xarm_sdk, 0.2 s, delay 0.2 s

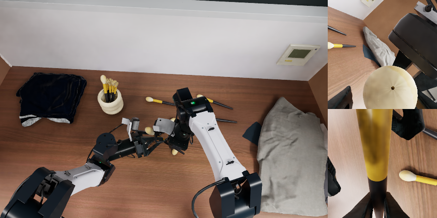R 315 -78 165, -14 30 -94, 96 -21 -21, 12. L 332 -24 187, 39 -92 -4, -58 -28 76, 56. Camera 65 -45 903, 47 0 -88, 5 -100 2
right.set_servo_cartesian([315.4, -78.2, 165.2, -167.5, -14.6, 74.4])
right.set_gripper_position(108)
left.set_servo_cartesian([331.7, -24.5, 187.0, 93.0, -40.1, 20.9])
left.set_gripper_position(527)

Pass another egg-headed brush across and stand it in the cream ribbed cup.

right.set_gripper_position(0)
left.set_servo_cartesian([331.7, -25.6, 187.2, 93.0, -40.1, 20.8])
left.set_gripper_position(182)
